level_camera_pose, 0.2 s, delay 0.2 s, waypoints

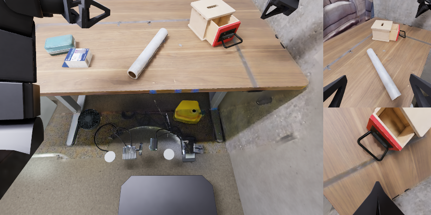R 361 280 532, -15 93 33, 36 -26 90, 0. L -180 201 445, 71 37 59, 64 0 -77, 99. Base. Camera 454, -1 87 50, 100 1 0
R590570383485593533536474590000 L455550361571537559564500423099 B500500500

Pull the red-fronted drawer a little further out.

R590570383484593534536474590000 L455550361571537560565500424099 B519500500
